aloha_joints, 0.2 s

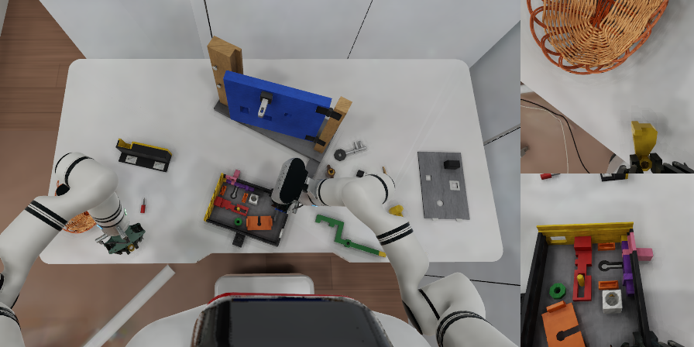R joints 20 125 -102 -78 -143 -69 128, 315 -31 24, 17 47 -87, 94 -34 -1, 8. L joints -26 -88 120 81 123 97 -248, 183 330 47, -32 9 -94, 58 -77 -27, 16. Camera 147 19 872, 25 -1 -97, -2 -100 1
[-0.447, -1.539, 2.101, 1.407, 2.142, 1.687, -4.321, 0.26, 0.341, 2.181, -1.780, -1.359, -2.500, -1.209, 2.233, 0.13]

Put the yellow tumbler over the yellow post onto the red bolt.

[-0.483, -1.570, 2.066, 1.436, 2.126, 1.719, -4.441, 0.00, 0.341, 2.181, -1.780, -1.359, -2.500, -1.209, 2.233, 0.00]
